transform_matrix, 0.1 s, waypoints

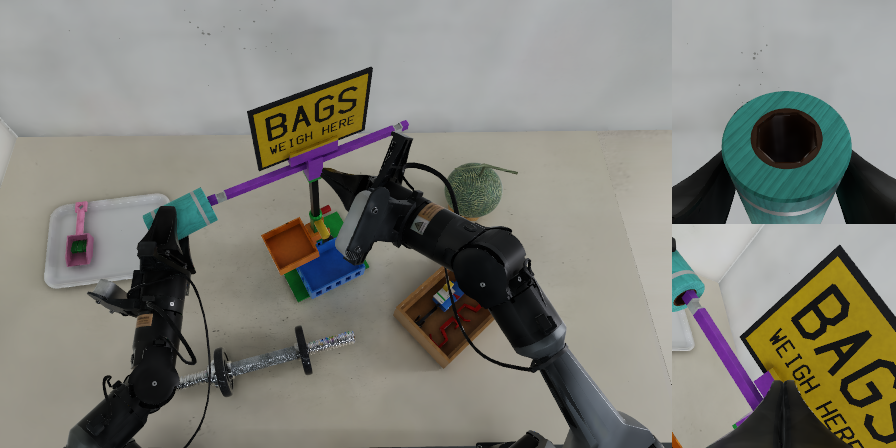R 332 -12 485, 64 72 -26, 67 -35 66, 0. L 320 220 377, 100 -2 1, -1 1 100, 54. Camera -2 -7 1046, 43 -1 -90, -2 -100 0
right matrix: -0.382 0.669 0.637 0.332 0.595 -0.350 0.724 -0.012 0.708 0.655 -0.265 0.485; gripper: 0.000
left matrix: 0.017 -0.011 1.000 0.320 1.000 0.009 -0.017 0.220 -0.008 1.000 0.011 0.377; gripper: 0.054

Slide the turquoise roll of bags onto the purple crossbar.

right matrix: -0.378 0.669 0.640 0.332 0.600 -0.349 0.720 -0.012 0.705 0.656 -0.269 0.484
left matrix: 0.053 0.008 0.999 0.321 0.999 0.010 -0.053 0.211 -0.010 1.000 -0.007 0.378; gripper: 0.013
